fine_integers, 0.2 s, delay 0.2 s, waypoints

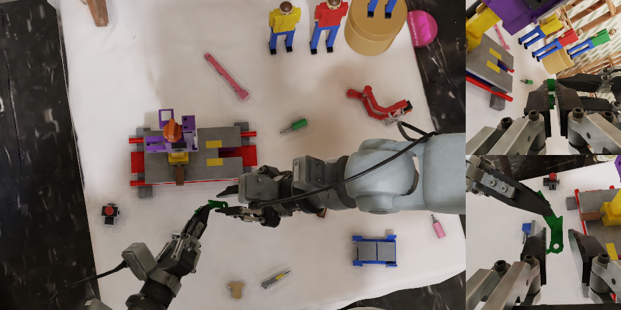R 321 -4 163, 20 68 -70, 96 -28 0, 24. L 315 26 167, 72 -65 -24, -15 -49 86, 5. Camera 107 33 1359, 23 -6 -97, -25 -97 0
32122,-433,16318,-20312,-15235,-8482,2352,31547,2550,16666,18851,3417,9157,536

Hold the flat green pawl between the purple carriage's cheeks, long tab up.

31256,-3449,19355,-20303,-15233,-8468,2336,31556,2567,16696,18946,3403,9256,0
